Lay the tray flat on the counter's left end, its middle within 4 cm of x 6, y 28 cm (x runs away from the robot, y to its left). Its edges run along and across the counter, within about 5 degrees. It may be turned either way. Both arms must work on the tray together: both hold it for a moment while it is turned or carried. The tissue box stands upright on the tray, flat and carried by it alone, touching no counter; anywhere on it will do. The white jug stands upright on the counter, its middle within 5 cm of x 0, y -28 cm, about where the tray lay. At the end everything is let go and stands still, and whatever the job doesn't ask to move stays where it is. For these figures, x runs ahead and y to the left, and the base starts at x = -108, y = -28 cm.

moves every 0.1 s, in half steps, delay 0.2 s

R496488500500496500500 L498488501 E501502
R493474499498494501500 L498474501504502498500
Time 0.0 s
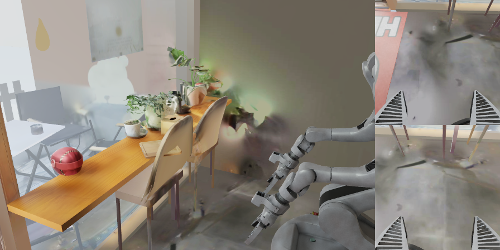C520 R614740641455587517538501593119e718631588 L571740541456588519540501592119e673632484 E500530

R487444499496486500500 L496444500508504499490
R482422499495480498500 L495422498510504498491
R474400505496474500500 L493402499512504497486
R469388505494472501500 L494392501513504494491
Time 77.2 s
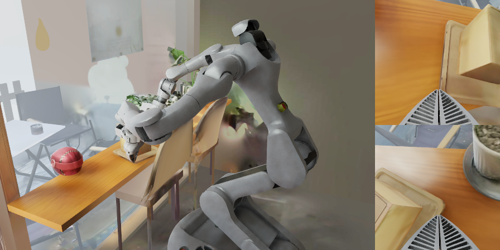C520 R440678665462591486522524594000e547567685 L433677601487587547555467577000e470579486 E500530

R503484493495516503512 L478486521504504499512
R508490490495518503511 L478490525504504499510
R508492490495518503500 L477492523
R509498491495514503500 L481492518503502500500
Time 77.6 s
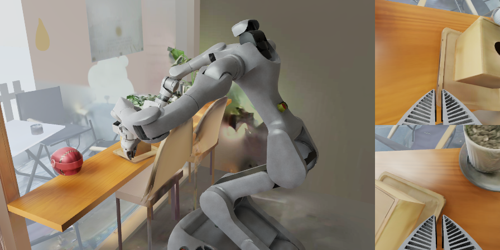C520 R442674663460590487530527591011e551566688 L429674604488586549556465575010e469579488 E500530

R506500491495514503513 L479494519503502500513
R508500487494516502513 L479500522503504500513
R510500486494516502507 L478498528504504499508
R508500487495516503500 L480498527
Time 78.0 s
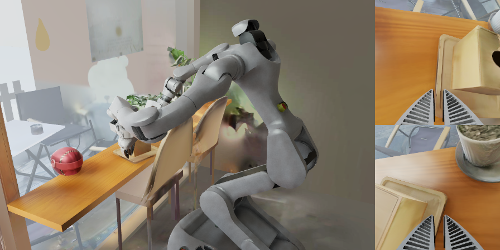C520 R443673661456589488539531587019e556567690 L426673607489586551557464574018e467580491 E500530

R506500488495514503500 L481498521503502500500
R508502490494514502500 L484498519503504500500
R509502491494514502500 L485498518
R508500490496512501500 L485498518503502500500
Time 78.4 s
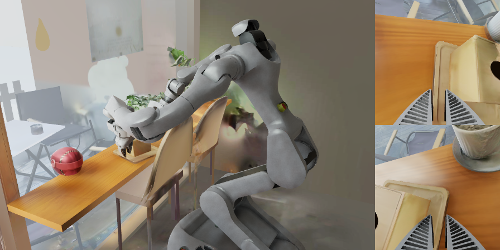C520 R444673659453588489545534582023e559568691 L423673611491585552558462572022e465582495 E500530

R506500491497510502500 L485500518
R504500492497510502500 L488502514503502500500
R507502495496510501500 L489500512
R504500495496508501500 L490500510
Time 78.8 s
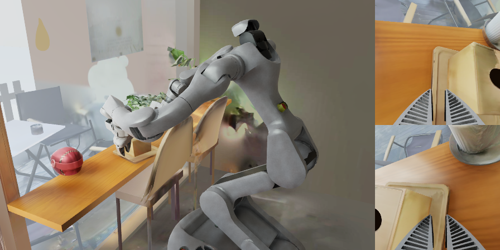C520 R445673656451587491552537577023e562570692 L420673615492584554559460570022e463583498 E500530

R504500495498508501500 L491500509500502500500
R503500498498506501500 L493500507
R505500497497506500500 L492500506
R503500498497506500500 L492502506503502500500
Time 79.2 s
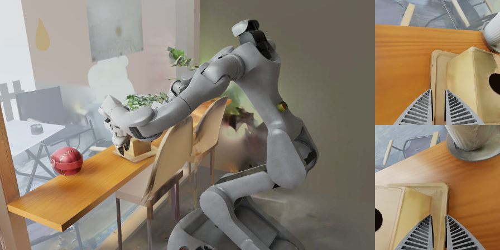C520 R446673655450586492555539574023e564571692 L419672617493583555560459569022e462583500 E500530

R502500496 L492502506
R503502498498506501500 L493502505
R503500498498506501500 L496502505e492490506
R503500498 L495502503e492488506
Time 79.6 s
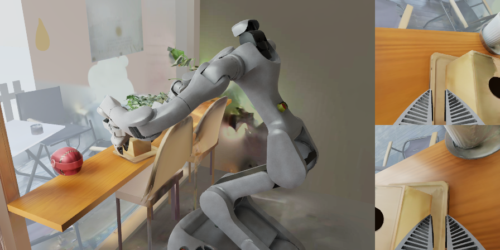C520 R446673655449586492557540572023e564571692 L418672618493582556560458568022e462583501 E500530

R503500500498504501500 L488494504
R503500500 L490494507
R504502499499504498500 L495498506
R502500499499504498500 L497498507502502499500
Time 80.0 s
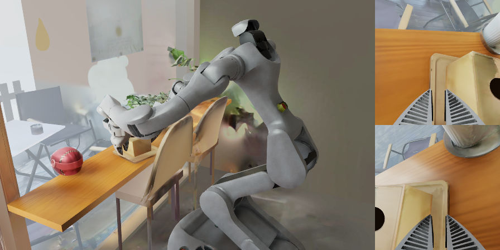C520 R446673654449585493558541570023e565572692 L417673619493583556561459568022e461582502 E500530

R502500496 L496500505
R502500496498504501500 L492502503
R503500498 L495502503
R504500499498504501500 L495500503
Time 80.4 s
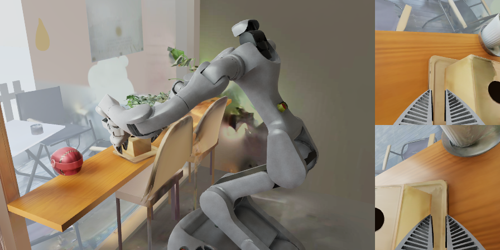C520 R447673654448585493560541569023e566572692 L417672620494582557561458567022e460582503 E500530

R503498500 L495498503
L496500501e496488501
Le496490498
L493494500
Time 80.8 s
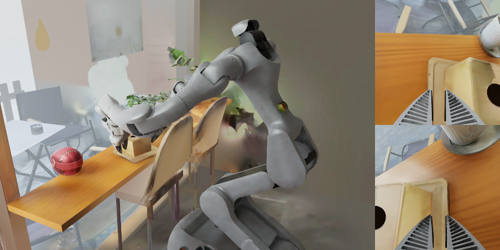C520 R447673653448585493560542568023e566573693 L416672620495582557561458567022e460582504 E500530

L495494503
L498494504
hold
hold
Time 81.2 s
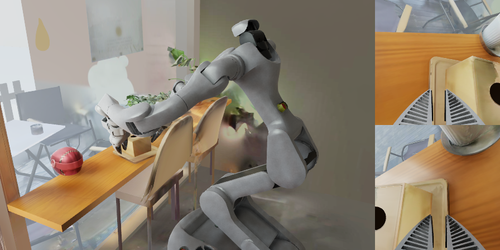C520 R447673653448585493560542567023e566573693 L416672620494583556561458567022e459580504 E500530

hold
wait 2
R500502500500502500500 L500504500
R500504500 L500506500
R500504497 L500506500502502499500
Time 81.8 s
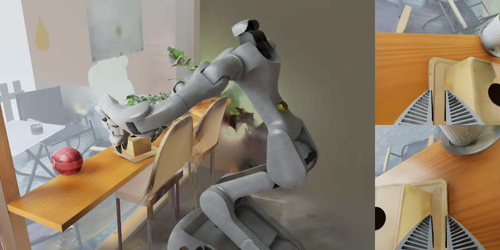C520 R447673653448585494561542567023e567573693 L416672620494582557561458567022e459580504 E500530

R500504497 L499510498
R499506498 L499512496
R499506498 L500512497
R499506498500502500500 L500512497
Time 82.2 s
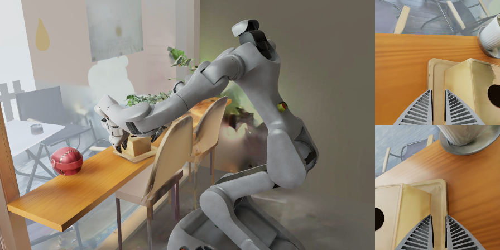C520 R448673653448585494561542567023e567573693 L416672621495581558561457566022e459580504 E500530

R500506500 L500512497
R500506500 L500512497
R499506498 L502514496
R499506498 L502514496
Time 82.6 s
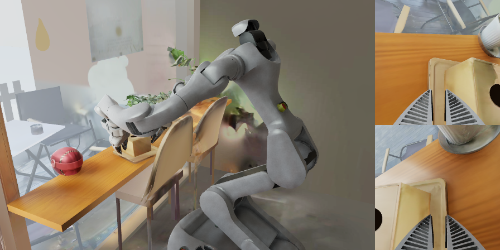C520 R447674653448585494562543566023e566574692 L416673621495581558561457566022e459581504 E500530

R500506500 L502512496
R500506503 L500512497
R498508501 L500514497e497494502
R500508500 L500514497e497494502
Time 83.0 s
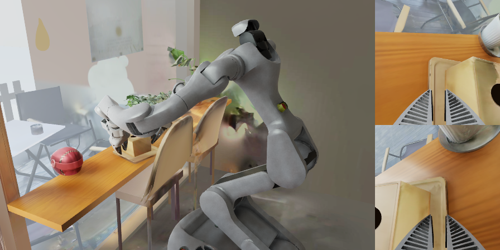C520 R448674653448585494562542566023e566574692 L416673621495581558561457566022e459581504 E500530

R500508500 L493506497
R500508500 L497506500
R500510500 L500510497
R500510500 L499510496
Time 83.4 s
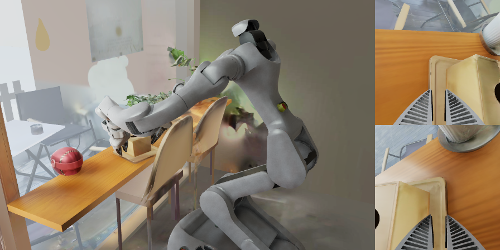C520 R447675653448585494562543566023e566574692 L416675621495582558561457566022e459580505 E500530

R500510500 L499512496
R500510500 L499514496
R500508500 L499514496
R500508500 L502514496
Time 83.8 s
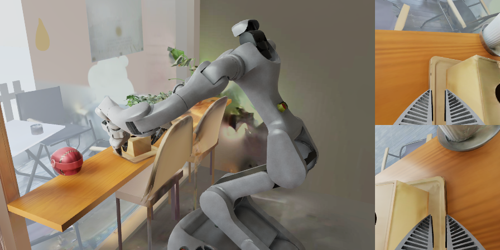C520 R447676653448585494562542566023e566575692 L416675621495581558561457566022e459580505 E500530

R500508500 L502514496
R500510500 L502514496
R500508500 L500512497
R501508502 L500514497
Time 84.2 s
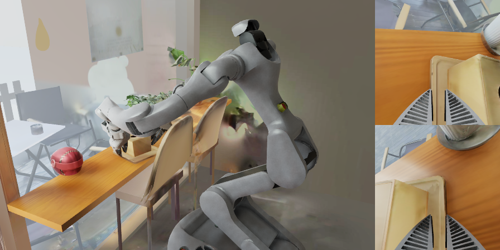C520 R447677653448585494562542566023e566575692 L416676621495581558561457566022e459581505 E500530

R501508502 L502514496
R500508500 L502512496
R502508499 L502512496
R502508499 L500512497
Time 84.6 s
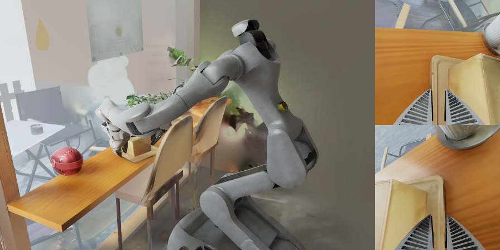C520 R447678653448585494562542566023e566576691 L416677621495581558561457566022e459581505 E500530

R500508500 L502512496
R500508500 L502512496
R500508500 L500512497
R500508500 L499514496
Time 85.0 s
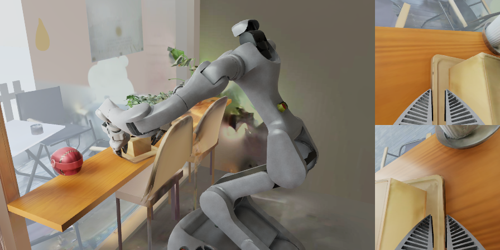C520 R447679653448585494562543566023e566576691 L416678621495581558561457566022e459581505 E500530

R500508500 L500512497
R502508499 L500512497
R500500500 L500500500
L500500500
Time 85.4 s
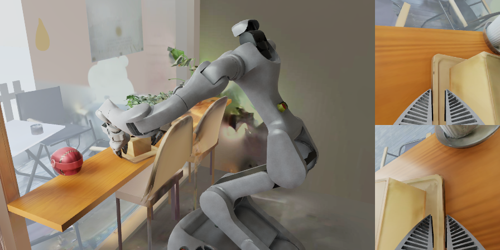C520 R447679653448585494562543566023e565576691 L416678621495581558561457566022e459581505 E500530

hold
L503504500
L502504499
L503504498
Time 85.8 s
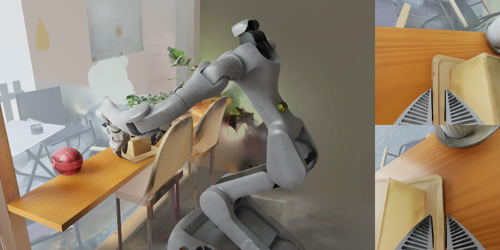C520 R447679653448585494562543566023e566576691 L415678621495582558561457566022e459581506 E500530

L500504497
hold
L502504499
L502504499
L502506496
L501506494
L500508497
L499506498
L499506498
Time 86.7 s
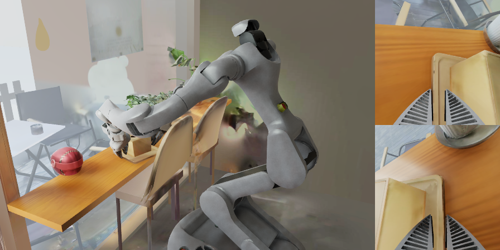C520 R447679653448585495562542566023e566576691 L416679621495582557561457566022e459582506 E500530

L500500500
hold
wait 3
R500500500500500500485 L500500500500500500485
R500500500500500500485 L500500500500500500485
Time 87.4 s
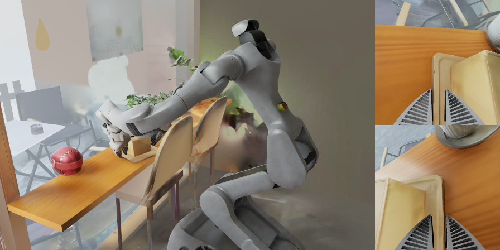C520 R447679653448585495562542566023e566576691 L416679621495582557562457566022e459582506 E500530

R499500498500500500494 L500500500500500500494
hold
hold
hold
